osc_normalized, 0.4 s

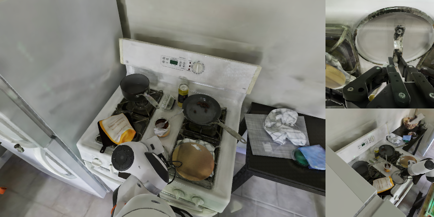R 462 146 61, 47 -2 -88, 5 100 1, 16. Camera 152 -8 816, 59 18 -79, 29 -96 0

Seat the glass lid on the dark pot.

[-0.003, -0.004, 0.152, -0.002, -0.008, 0.004, 0.99]
